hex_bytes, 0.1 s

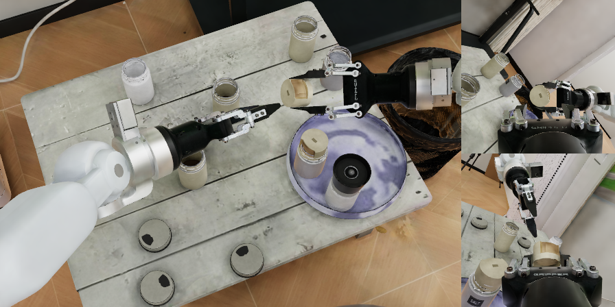R 109 798 523, -96 27 11, -5 -53 85, 46. L 54 777 482, 82 22 53, 47 -77 -42, 62. Camera 1265, 0 89 46, 100 0 0

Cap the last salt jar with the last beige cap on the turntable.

7EB8177E97EB7F6840FD68017FC807800800800612
